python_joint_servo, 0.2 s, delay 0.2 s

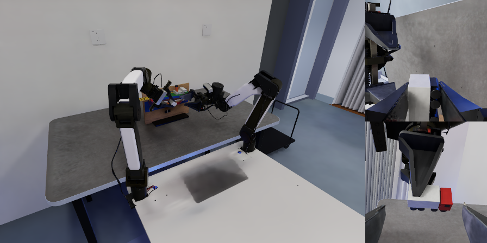R joints 25 71 26 59 -55 3, 230 -39 254, 17 98 11, 98 -18 12, 70. L joints -32 85 85 -60 45 147, 235 23 252, -9 -77 -63, 11 62 -78, 27. Camera -577 430 666, 75 -43 -49, -50 -87 0
right.servo_j([0.445, 1.245, 0.458, 1.038, -0.961, 0.049])
right.gripper.move(0.070)
left.servo_j([-0.551, 1.485, 1.481, -1.053, 0.778, 2.563])
left.gripper.move(0.027)

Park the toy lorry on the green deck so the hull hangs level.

left.servo_j([-0.573, 1.466, 1.476, -1.041, 0.803, 2.561])
left.gripper.move(0.000)
